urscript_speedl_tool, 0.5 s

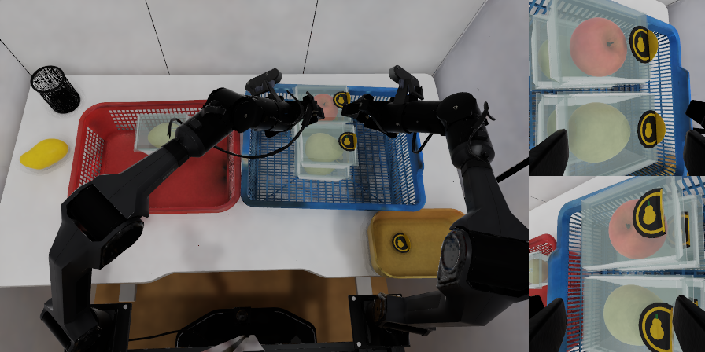R 223 666 420, -53 71 46, 80 60 0, 71. L 102 666 412, 64 68 36, 74 -66 -7, 75. Camera 902, 3 92 39, 100 -3 0

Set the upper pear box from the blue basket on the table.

speedl(in_tool([-0.001, 0.027, -0.008, 0.00, 0.00, 0.01]), a=5) # right
rq_move(72) # right
speedl(in_tool([-0.007, 0.026, 0.011, 0.00, -0.01, -0.01]), a=5) # left
rq_move(67) # left
